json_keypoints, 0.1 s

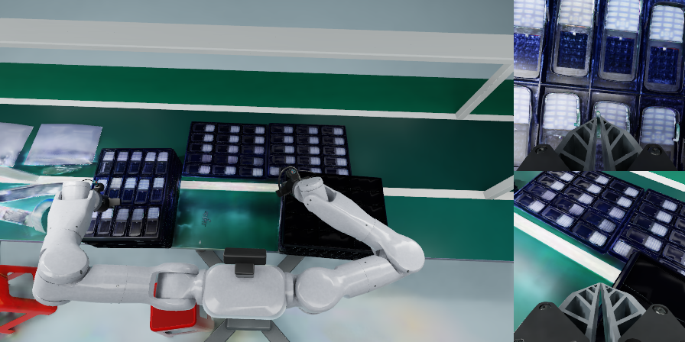R 418 -135 279, 53 29 -80, 48 -88 0, 0. L 308 563 220, 23 3 -97, 14 -99 0, 3. Camera -80 -26 1338, 46 1 -89, 3 -100 1
{"right": {"points": [354.9, -169.5, 374.9, 413.4, -126.3, 279.0, 423.0, -143.8, 279.0]}, "left": {"points": [280.3, 559.6, 337.0, 309.3, 551.9, 220.2, 306.2, 574.2, 220.1]}}

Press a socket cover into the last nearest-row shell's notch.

{"right": {"points": [354.9, -169.5, 374.8, 413.5, -126.4, 278.9, 423.1, -143.9, 278.9]}, "left": {"points": [274.4, 618.9, 325.1, 301.4, 613.0, 207.9, 298.2, 632.7, 207.8]}}
